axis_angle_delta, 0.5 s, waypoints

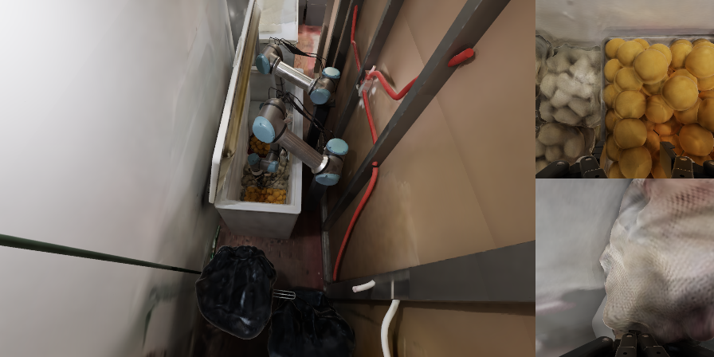R 282 -475 288, -58 -52 -63, 48 41 -78, 1. L 420 325 353, -17 13 -98, 1 99 13, 59. Camera 330 1027 1851, 3 -45 -89, -100 -7 0

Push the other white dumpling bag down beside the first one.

right position: -0.7 6.3 0.0; rotation: -0.03 1.00 0.01 1.3; gripper: 0.0
left position: 0.0 0.0 0.0; rotation: 0.35 0.93 0.12 0.1; gripper: 5.9
